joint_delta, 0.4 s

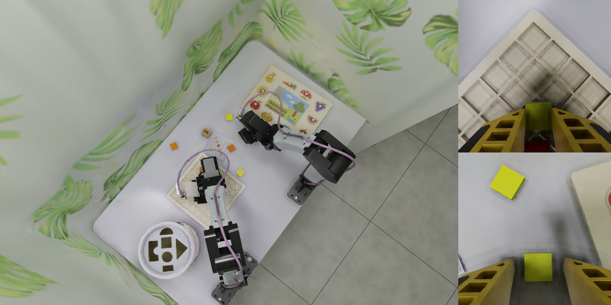R joints 0 88 32 -6 6 11, 310 -249 16, 47 -10 -88, -22 -98 0, 47. L joints -39 111 65 -41 -29 -84, 314 77 23, 34 34 -88, 71 -70 0, 25. Camera 155 66 1352, 11 -14 -98, -78 -62 0

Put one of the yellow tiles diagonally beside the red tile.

R500500500500500500473 L501480511495495520523
